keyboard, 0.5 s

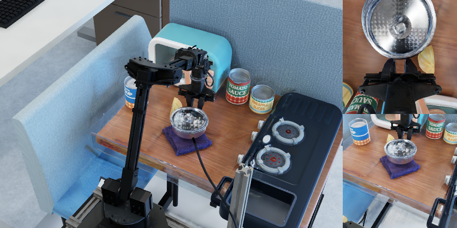R 72 845 956, -1 100 -1, -95 0 30, 21. Camera 900, 0 68 74, 100 -1 0

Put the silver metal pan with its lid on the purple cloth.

> f12 i1 l1 z19
